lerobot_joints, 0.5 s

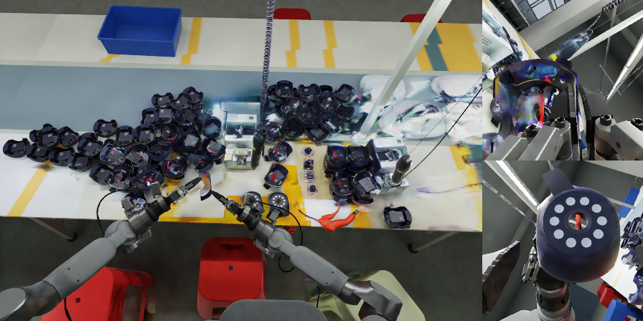R joints -35 64 -33 86 109 1 -35, 487 155 181, 44 82 35, 43 15 -89, 99. L joints 2 -12 65 -100 -133 3 50, 504 191 233, 59 -80 14, -42 -15 90, 5. Camera 64 43 1148, 49 1 -87, 3 -100 0
{"right_j1.pos": -35.4, "right_j2.pos": 63.7, "right_j3.pos": -32.9, "right_j4.pos": 86.5, "right_j5.pos": 109.3, "right_j6.pos": 1.5, "right_j7.pos": -34.7, "right_grip.pos": 99, "left_j1.pos": 2.1, "left_j2.pos": -11.7, "left_j3.pos": 65.3, "left_j4.pos": -100.0, "left_j5.pos": -133.4, "left_j6.pos": 2.6, "left_j7.pos": 49.8, "left_grip.pos": 5}

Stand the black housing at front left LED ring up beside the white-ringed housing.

{"right_j1.pos": -34.8, "right_j2.pos": 66.4, "right_j3.pos": -32.2, "right_j4.pos": 84.9, "right_j5.pos": 108.2, "right_j6.pos": 1.1, "right_j7.pos": -33.8, "right_grip.pos": 62, "left_j1.pos": 2.1, "left_j2.pos": -11.7, "left_j3.pos": 65.3, "left_j4.pos": -100.0, "left_j5.pos": -133.4, "left_j6.pos": 2.6, "left_j7.pos": 49.8, "left_grip.pos": 0}
